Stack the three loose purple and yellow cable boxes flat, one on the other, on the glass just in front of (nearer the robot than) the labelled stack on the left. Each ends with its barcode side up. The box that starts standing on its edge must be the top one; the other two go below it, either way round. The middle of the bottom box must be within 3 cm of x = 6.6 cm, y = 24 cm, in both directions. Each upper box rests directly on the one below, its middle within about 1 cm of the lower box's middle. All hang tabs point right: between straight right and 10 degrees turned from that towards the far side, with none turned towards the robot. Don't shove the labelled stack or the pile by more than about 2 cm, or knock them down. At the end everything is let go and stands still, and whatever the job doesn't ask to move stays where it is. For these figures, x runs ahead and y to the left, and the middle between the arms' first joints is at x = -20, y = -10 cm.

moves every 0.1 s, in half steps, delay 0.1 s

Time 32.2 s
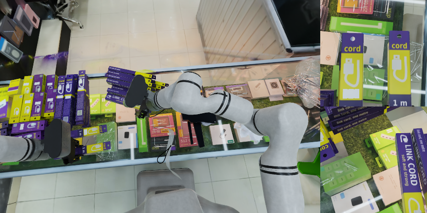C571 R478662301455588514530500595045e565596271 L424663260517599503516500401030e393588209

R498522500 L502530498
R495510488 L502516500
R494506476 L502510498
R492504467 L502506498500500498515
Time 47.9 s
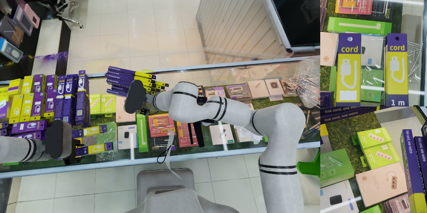C571 R479663306458587527526483595045e565596271 L424661259518598503516500401044e393587208

R499502486 L480456497504494496505
R499504488 L468464492504492496500
R499504486 L459456487508492493500
R499504484 L455456487508488493500
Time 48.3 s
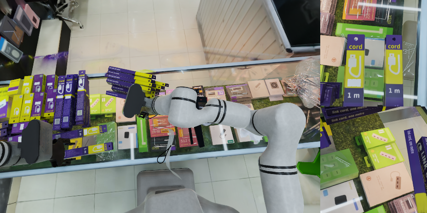C571 R478663303458587526526483595045e565596271 L420650259522597508518504402050e394583203

R499500486 L451460481506486492500
R499496488 L447456483509486491500e500502466
R497494486 L445458483509486489500e500502472
R500488498494500502500 L451458485509488489500
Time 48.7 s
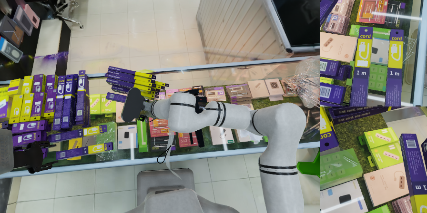C571 R477663300458587526525483595045e565596271 L410641256527595517525510404050e394581195

R503484510490500503500 L457458487507488490500
R507484518488502503500 L465462490506490492500
R505490510490502501500 L474472492506492494500
R507480520486502503500 L478458493504494494500
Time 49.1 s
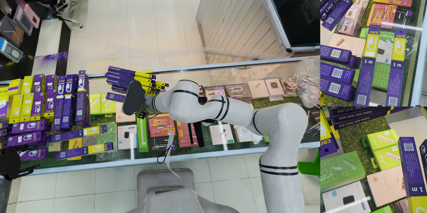C571 R478660302457588521525490596045e565595271 L402633254531592524533514406050e395580193

R508466533480500505500 L474438492504494494500e519454515
R506476526484504503500 L486452501504496496500e515462511
R500494504494502502500 L494478506
R497502492 L500496502
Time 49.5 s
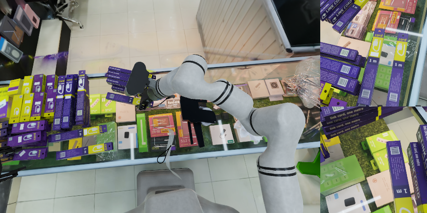C571 R479655307455588513526499596045e562594271 L398625253534590527536514408050e397575194

hold
hold
hold
R498524508498496500500
R495548518498492500500
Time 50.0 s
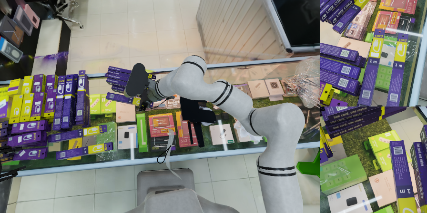C571 R479656307455588512525499597045e562595271 L398625253534590527536515408050e397575195

R497550510
R498536500
R500518500
R502508504
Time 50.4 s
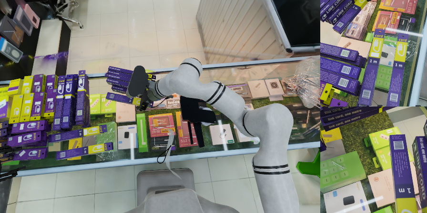C571 R478663309454588510522500597045e560599271 L398625253534590527536515408050e397574195

R502502506
R500502504
R500506500
R500508498
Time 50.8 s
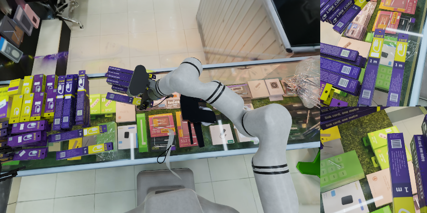C571 R479664310454588510522500597045e560599271 L398625253534590527536515408050e397574195

R500512498
R500516498
R498514494500504500500
R499510490500508500500
